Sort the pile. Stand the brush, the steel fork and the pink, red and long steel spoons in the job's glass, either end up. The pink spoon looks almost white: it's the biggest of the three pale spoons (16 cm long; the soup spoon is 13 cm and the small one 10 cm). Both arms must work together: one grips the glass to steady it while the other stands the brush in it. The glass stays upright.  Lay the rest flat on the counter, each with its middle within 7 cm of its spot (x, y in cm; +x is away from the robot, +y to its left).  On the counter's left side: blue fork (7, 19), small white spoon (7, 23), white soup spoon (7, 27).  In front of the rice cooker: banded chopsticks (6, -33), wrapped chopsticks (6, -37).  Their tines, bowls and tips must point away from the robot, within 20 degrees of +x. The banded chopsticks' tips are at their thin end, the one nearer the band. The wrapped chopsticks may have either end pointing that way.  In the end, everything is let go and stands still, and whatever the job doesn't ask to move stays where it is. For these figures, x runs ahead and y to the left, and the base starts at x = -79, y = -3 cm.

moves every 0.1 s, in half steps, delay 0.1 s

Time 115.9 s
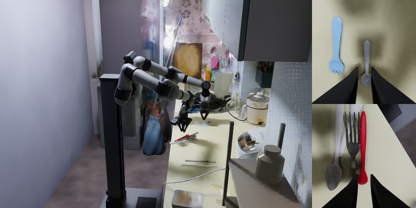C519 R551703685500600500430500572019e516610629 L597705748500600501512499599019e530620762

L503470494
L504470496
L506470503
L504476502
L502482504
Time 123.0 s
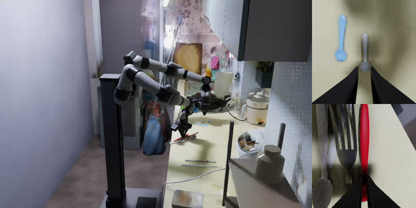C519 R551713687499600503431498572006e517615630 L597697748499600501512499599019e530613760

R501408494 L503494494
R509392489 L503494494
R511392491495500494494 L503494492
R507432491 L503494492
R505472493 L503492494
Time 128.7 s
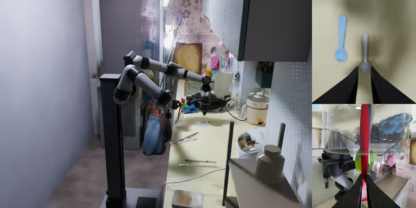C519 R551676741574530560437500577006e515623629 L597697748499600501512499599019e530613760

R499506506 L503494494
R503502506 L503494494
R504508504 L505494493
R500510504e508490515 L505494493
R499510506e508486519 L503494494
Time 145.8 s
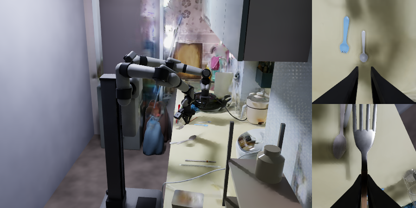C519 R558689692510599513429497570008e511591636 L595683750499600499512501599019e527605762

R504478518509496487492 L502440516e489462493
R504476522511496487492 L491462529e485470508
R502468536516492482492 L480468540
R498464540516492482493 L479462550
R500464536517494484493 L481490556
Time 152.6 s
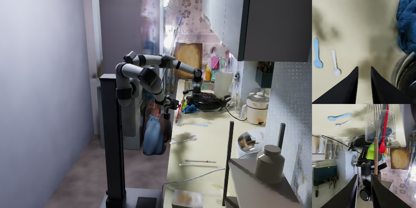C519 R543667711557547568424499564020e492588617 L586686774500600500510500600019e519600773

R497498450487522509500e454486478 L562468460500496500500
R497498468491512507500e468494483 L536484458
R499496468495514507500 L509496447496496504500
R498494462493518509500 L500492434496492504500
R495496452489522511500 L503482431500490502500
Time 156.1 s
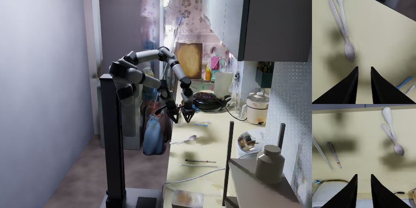C519 R537668646531595494518500598020e456578611 L558686686501600501470500595019e518582745

R495496454503520514500 L446522445498498502500
R495498472503512510500 L457516454
R495498474503512510500 L461516454494500501500
R493498469505516514500 L459518448494498499500
R495496454505522514500 L446524441496498500500
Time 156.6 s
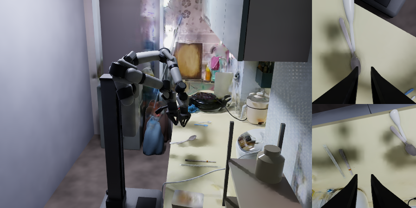C519 R536668637520598492532501595020e456579610 L549691678501600501466499594019e520584740

R495498472505514510500 L455516454
R493498475505512510500 L472530465
R493496471507514511500 L481542472
R496496464505516510500 L477548474
R495498474505512508500 L484540479e519536488
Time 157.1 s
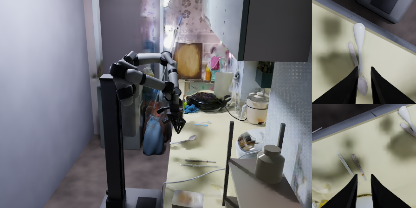C519 R535668628511599494546501589020e457579610 L539700670499600501466499594019e523589734

R495498488505506506500 L494522484e514524497
R496496484505506506500 L497506488
R496496480505508508500 L503496490
R498496478505510506500 L503496492
R497498486505506506500 L503496492
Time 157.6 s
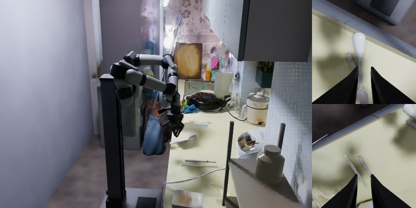C519 R535669624505600496552501585020e457580609 L538704670499600501466499594019e525592733

R497498490504504504500 L503496492
R497498490502504504500 L503496492
R495496492504504504500 L503496492
R497496490504504504500 L503496492
R499496490502504504500 L501496492
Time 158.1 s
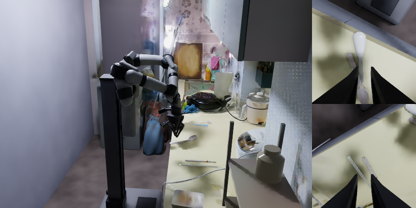C519 R534669620502600498557500582020e458580609 L539704669499600501466499594019e525592733

R497498494 L499496494
hold
R498496504
R498496504
R500496504
R500496504
R498496504
R498496502
R498496504
R498498504
R500496504
R500496504
R498496504
R498496502
R498498502
R500496504
R500496504
R498496502
R498496502
R498498502
R500498504
R500498504
R500496502
R500496502
R500496502
R498496502
R500496502 L502502500500498500496
R500496502 L504506500
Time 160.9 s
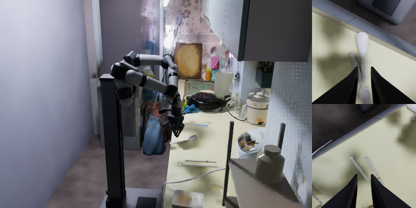C519 R534669619500600498558501581020e458580609 L539703669500600500466500594019e525593733

R500496504 L506508499
R500496502 L506510501
R500496502 L504510502
R500496502 L502510502
R500496502 L504512504500498500500
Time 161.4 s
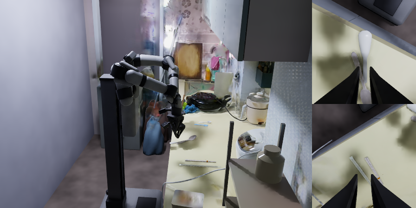C519 R534669619500600498558501581020e458580609 L540705668500600499465501594016e525594732

R500496502 L505512506
L505512506
L504512504
L504510504
L501510506
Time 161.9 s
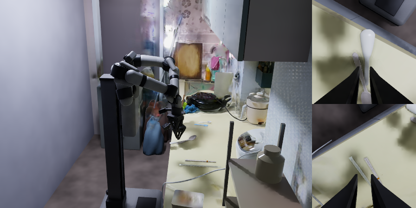C519 R534669620500600499558501582020e458581609 L541708667500600498464501593016e526597732

L501512506
L499514506
L498514504
L500514504
L503514506
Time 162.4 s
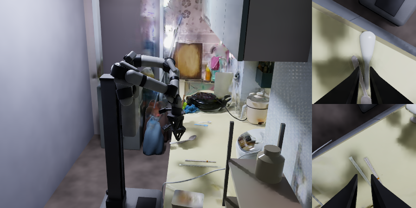C519 R534669620500600499558501582020e458581609 L541710667499600498464501593016e527598731

L501512506
L501512506
L501512506
L501512506
L501510506
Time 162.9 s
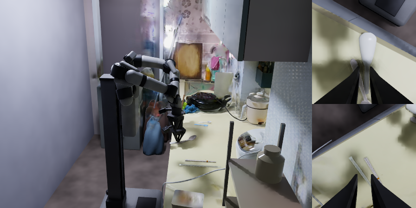C519 R534669620500600499558501582020e458581609 L541713667499600498464501593016e527600731

L500508504
L501508506
L501508506
L501510506
L503510506
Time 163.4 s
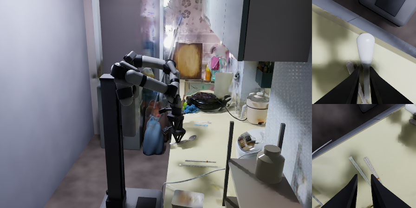C519 R534669620500600499558501582020e458581609 L541714667499600498464501593016e528601731

L500500500
hold
L500498502
L500498504
L500498504
L498498504500500500484
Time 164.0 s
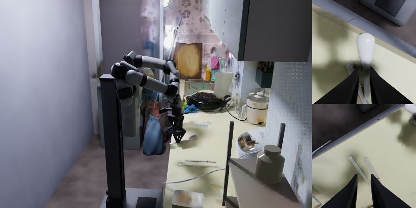C519 R534669620500600499558501582020e459581609 L541714667499600498464501593016e528601731

L498498504500500500484
L502498504500500500492
L500500504502500500492
L500500504502500500492
L484496500
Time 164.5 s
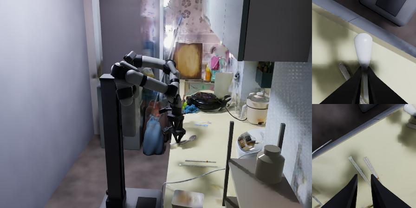C519 R534669620500600499558501582020e459581609 L541714667500600498464502593009e528601730

L471492495
L473486495
L490484497
L500446500
L498412500
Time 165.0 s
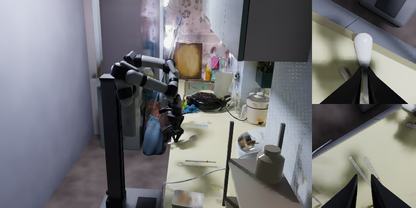C519 R534669620500600499558501582020e459581609 L537709666500600498464502593009e526597731

L505394506
L507398511e472438539
L503440512e485468528
L503480510
L497504514
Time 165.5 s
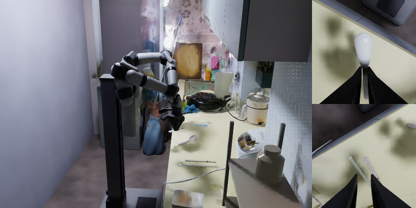C519 R534669620500600499558501582020e459581609 L539690665501600496463504593009e522586736

L495504511
L495502507
L497502506
L497502506
L497502506
L497500506
L497500506
L496500504
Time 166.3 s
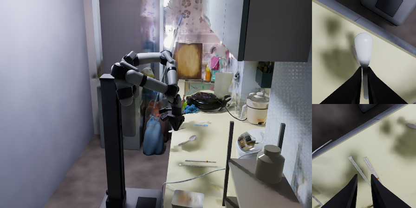C519 R534669620500600499558501582020e459581609 L538691666501600498463502593009e522586736

L496500502
L496500502
L496500504
L498500504
L496500502
L496500502
L498500504
L498500504
L498500504
L498500504
L498500504
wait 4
L524500516500486500492
L549502531500472500492
L547502532500472500492
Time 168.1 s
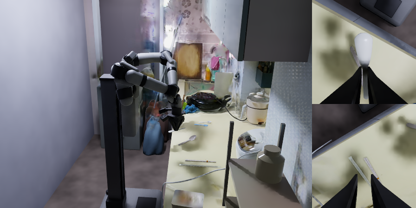C519 R534669620500600499558501582020e459581609 L539692667500600498460501592009e522587737

L558500535500470498492
L558500535498468500492
L551500527498472500492
R510510523502486500500 L553498531500470498492
R520520544502470500500 L558498535500466500492
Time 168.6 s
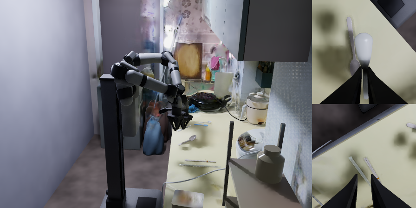C519 R535669620501600499556501583020e461581609 L553693677500600499438501578009e523589742

R516520543500474500500 L546498524498474500492
R516522545500472500500 L549496529498470498492
R523524554500466500500 L552498535498464498492
R526530566502458502500 L561498544498458498492
R527532566502458502500 L559498548498456498492
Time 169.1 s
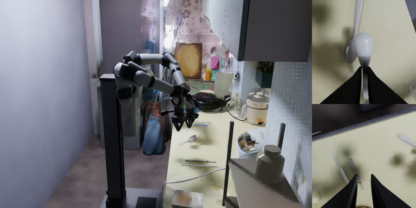C519 R540675633501600499529500596020e472582610 L564694686499600500418499558009e524592746

R526534562500460502500 L551498543498458496492
R526532564500458502500 L547498544498458496492e505518528
R527532566500458502500 L541498544498458496492e505518528
R526532564500460500500 L539500550498458498492
R522532564502460502500 L537500551500458498492
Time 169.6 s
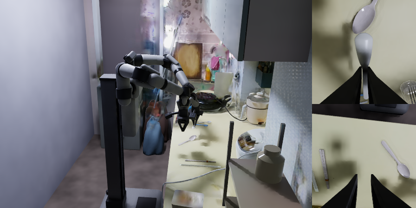C519 R548683647502600499494501600020e488587614 L573696698499600500403499526009e526596751

R522532564502458502500 L541498548500458496492
R524532564500458502500 L539498548498458496492
R523534566500458502500 L537500551498458496492
R525534568502458502500e559550524 L538500555500456498492
R523534566502460502500e557554527 L537500553500458498492
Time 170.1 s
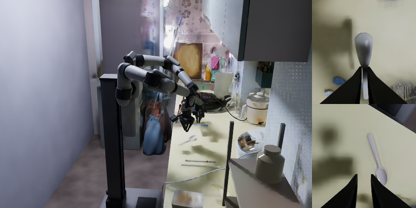C519 R554690661502600499462501592020e502595619 L580696708500600499400499494009e526599755

R513552551502470504500 L535500545500462496492
R506568536500480504500 L530500541500466498492
R503566526500486502500 L526498536500472498492
R500536518502492502500 L530498541502468498492
R501508512 L533498547502462498492
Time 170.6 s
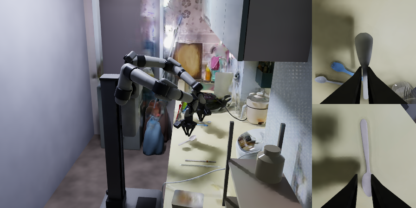C519 R557704670500600500443500582020e511607623 L587697719499600499407499463009e527604757

R504496504 L533500553502458498492e507526513
R504494504 L529502549500458498492e506528516
R502496504 L522506558500458498492
R502496504 L516506563502458500492
R502496504 L514502561502458500492
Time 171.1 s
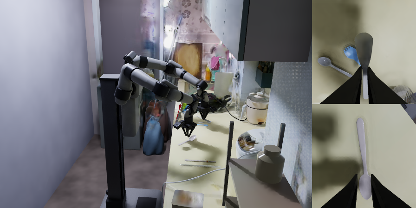C519 R557704670500600500443500582020e512609624 L593699732500600499426500433009e528609760

R500496502 L512502557502458498492
R500496500 L502504560502458500492
R502496500 L496504563502458500492
R502496500 L494502563502458500492
R502496500 L494502565502458500492
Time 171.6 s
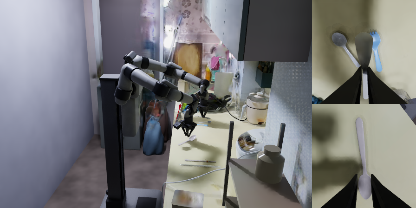C519 R557704671500600501443499582020e512609624 L593700744501600499454500411009e528613764

R502496500 L492502565502458502492
R502496500 L494502565502458500500e493486507
R502496500 L499526550502468498500e499494494
L502546540504478498500
R500500500 L500500500500500500500
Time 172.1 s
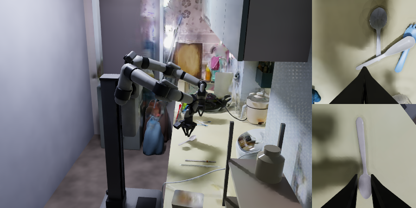C519 R557704671500600501443499582020e512608624 L592704757501600500481500402000e527614766

L500500500500500500500
L513488505
L511496509500496496500
L502498504
L502496502
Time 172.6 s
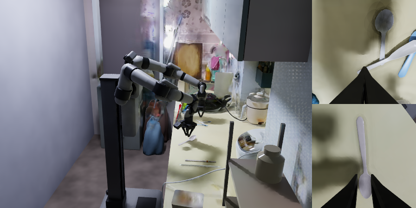C519 R558704671500600500443500582020e512608624 L592706757501600500481500402000e527615766

L502494502
L502494502
L502494504
L502494504
L502494504
L500494502502514500514
L498494502502528500507
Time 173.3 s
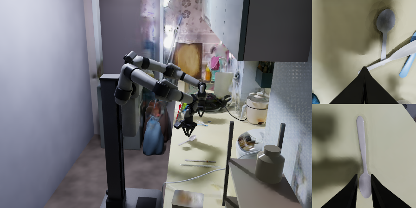C519 R558704671500600501443500582020e512608624 L592707758502600500478500402001e527614766

L498492500500536500506
L496488502500536500500
L496488504502536500500
L498488502502536500500
L500488500500536500507
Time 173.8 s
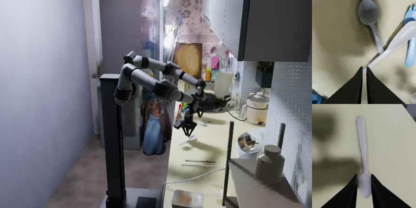C519 R558704671500600501443500582020e512608624 L590707757500600500447500415006e525611768

L502488502500538498507
L500488504500538498507
L498488502500536498500
L500486502502536498506
L500488502502536498500
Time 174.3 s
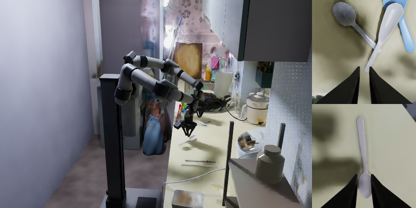C519 R558704671500600501443500582020e512608624 L589706757500600500421500438016e522607770

L500488502500536500505
L498488502500536500500
L502488504502520498500
L504490502
L504492502
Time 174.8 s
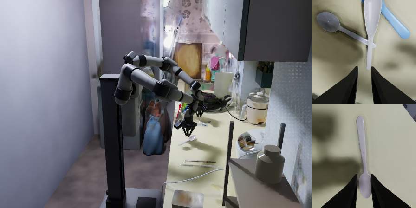C519 R558704671500600501443500582020e512608624 L589705757500600500409500458021e521604771

L504494502
L504494502
L504494502
L504492502
L504494502
L504492502
L504494502
L504494502
L504494504
L504494502
L504494504
L504494504
L504494504
L504494504
L504494504
L504494502
L502494502
L502494502
L502496502
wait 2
L498502500
L496506498500502500500
L496508498500504500500
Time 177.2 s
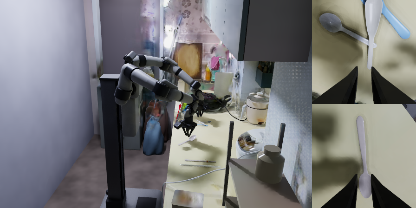C519 R558704671500600501443500582020e512608624 L589705757501600500409501458021e521604771

L494510499500504500500
L492512497500506500500
L492512497
L492512499500504500500
L494510499
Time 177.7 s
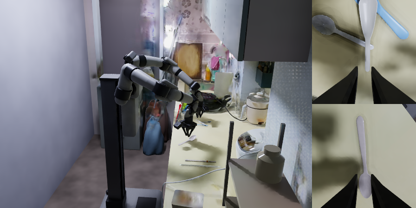C519 R558704671500600501443500582020e512608624 L588707756501600500408501461021e520604771

L496512500
L498512500
L500512500
L500512500
L500512500
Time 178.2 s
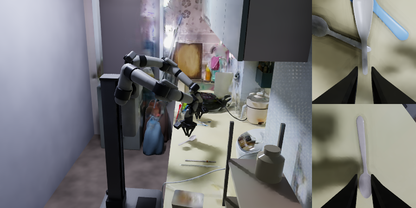C519 R558704671500600501443500582020e512608624 L587710756500600500408500462021e521606771

L502512500
L504512500
L504512498
L502510498
L504508496
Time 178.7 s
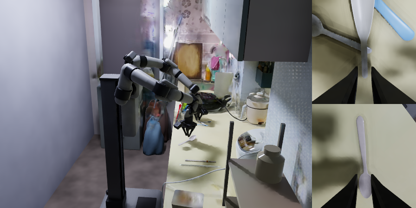C519 R558704671500600501443500582020e512608624 L586713757500600500408500462021e521607771

L504506498
L504506498
L506506497
L506506497
L504506496
